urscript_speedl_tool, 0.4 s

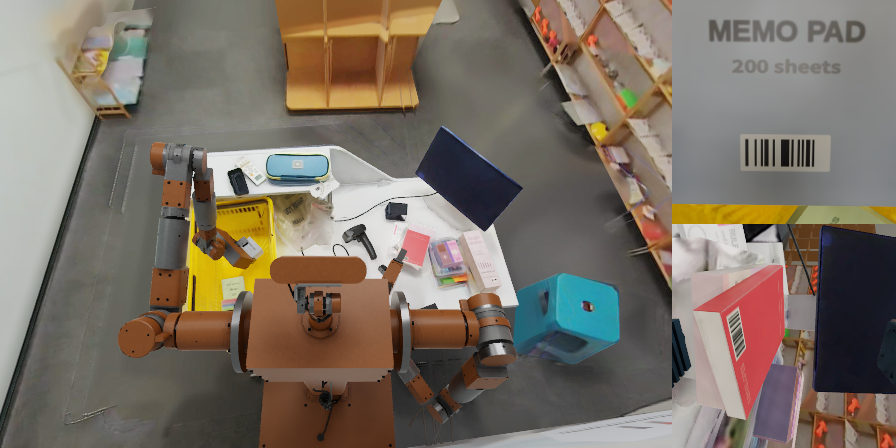R 241 1257 522, 47 23 85, 10 -97 21, 88. L -326 1267 552, 24 94 25, 71 0 -71, 74. Camera 1370, 1 88 47, 100 -1 0

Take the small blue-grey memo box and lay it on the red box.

speedl(in_tool([0.067, 0.163, -0.085, 0.60, 0.49, -0.03]), a=5) # right
rq_move(0) # right
speedl(in_tool([0.081, 0.012, -0.235, -0.17, 0.00, 0.47]), a=5) # left
rq_move(158) # left
